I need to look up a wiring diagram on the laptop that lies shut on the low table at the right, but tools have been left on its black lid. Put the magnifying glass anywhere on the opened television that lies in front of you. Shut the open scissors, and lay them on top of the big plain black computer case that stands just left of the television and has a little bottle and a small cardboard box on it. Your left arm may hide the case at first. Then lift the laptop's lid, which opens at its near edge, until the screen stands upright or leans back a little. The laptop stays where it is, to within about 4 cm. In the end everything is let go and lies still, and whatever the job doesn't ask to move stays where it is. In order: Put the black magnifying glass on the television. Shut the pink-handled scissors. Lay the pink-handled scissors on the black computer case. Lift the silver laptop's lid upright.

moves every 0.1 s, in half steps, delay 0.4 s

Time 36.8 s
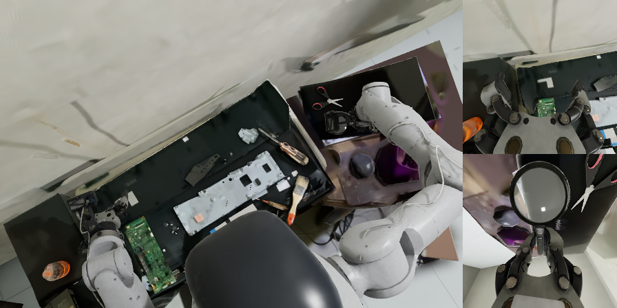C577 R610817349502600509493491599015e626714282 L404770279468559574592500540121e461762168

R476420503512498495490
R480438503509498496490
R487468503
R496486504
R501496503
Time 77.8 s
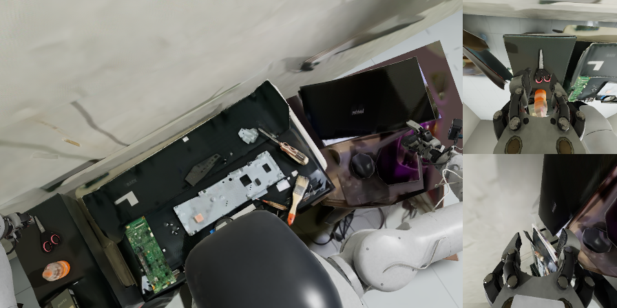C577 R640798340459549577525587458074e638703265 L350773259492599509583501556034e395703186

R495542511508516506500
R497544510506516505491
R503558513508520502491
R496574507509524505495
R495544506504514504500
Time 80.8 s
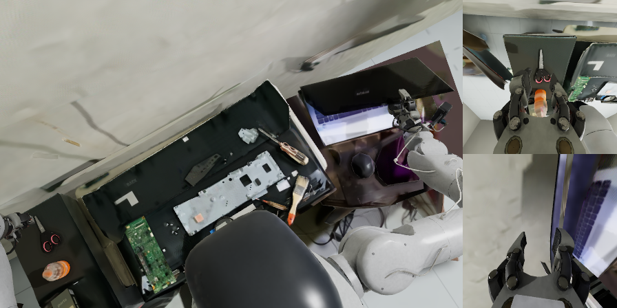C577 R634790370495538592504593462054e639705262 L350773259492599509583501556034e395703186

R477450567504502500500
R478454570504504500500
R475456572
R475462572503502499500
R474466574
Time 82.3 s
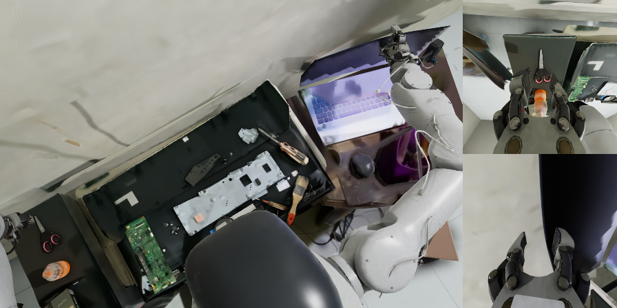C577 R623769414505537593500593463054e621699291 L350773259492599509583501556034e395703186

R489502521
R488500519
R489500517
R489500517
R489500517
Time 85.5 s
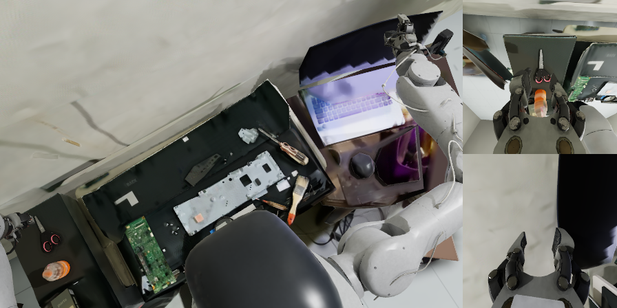C577 R622754413506537593499593463054e629698282 L350773259492599509583501556034e395703186

hold
hold
hold
hold
hold
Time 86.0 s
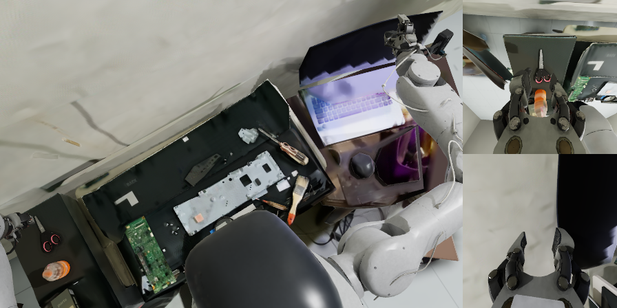C577 R622754413507537593499593463054e629698282 L350773259492599509583501556034e395703186

hold
hold
hold
hold
hold
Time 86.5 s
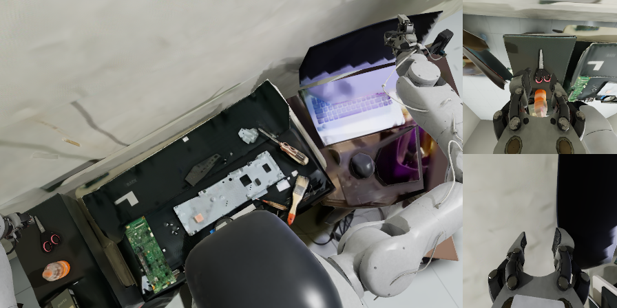C577 R622754413507537593499593463054e629698282 L350773259492599509583501556034e395703186

done
